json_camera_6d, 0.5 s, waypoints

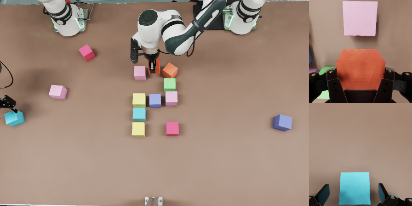R -737 65 1010, 22 64 73, -91 41 -9, 88. L -7 -192 1047, 4 32 94, -1 -95 32, 60. Camera 1027, -3 -33 -94
{"right": {"position": [-0.737, 0.065, 1.010], "rotation": [0.355, 0.645, -0.676, -0.908, 0.409, -0.086], "gripper": 0.088}, "left": {"position": [-0.007, -0.192, 1.047], "rotation": [-0.999, 0.022, 0.039, -0.008, -0.946, 0.325], "gripper": 0.060}}

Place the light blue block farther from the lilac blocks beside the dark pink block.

{"right": {"position": [-0.738, 0.087, 1.052], "rotation": [0.367, 0.645, -0.670, -0.908, 0.406, -0.107], "gripper": 0.048}, "left": {"position": [-0.013, -0.168, 1.112], "rotation": [-0.999, 0.018, 0.027, -0.009, -0.946, 0.325], "gripper": 0.020}}
